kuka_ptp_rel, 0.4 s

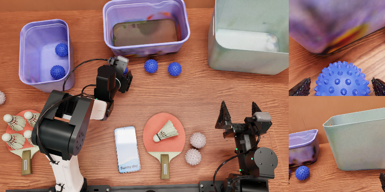R joints -7 1 0 -1 -8 9, 242 -258 183, 100 0 -3, -1 -99 -16, 93. L joints -16 116 44 41 0 10, 454 111 32, 82 -25 -52, -37 -92 -15, 64. Camera 20 34 893, 35 -1 -94, -3 -100 0

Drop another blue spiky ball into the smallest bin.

L: PTP_REL {A1 0.18, A2 0.09, A3 0.03, A4 0.09, A5 0.52, A6 0.35}
L: GRIP(43.9)
